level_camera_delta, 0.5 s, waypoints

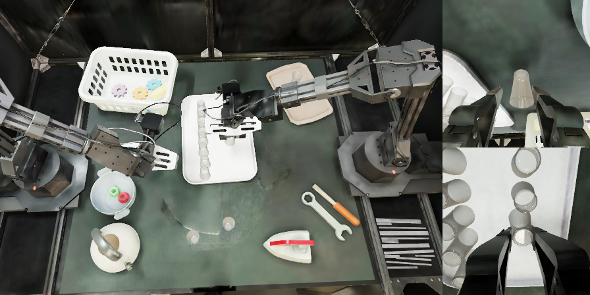R 32 790 391, -3 98 17, 100 2 8, 26. L -179 800 326, 11 89 43, -98 2 20, 51. Camera 842, 0 91 41, 100 0 0

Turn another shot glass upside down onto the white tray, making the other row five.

R504503500500499498494 L494503501500501502501
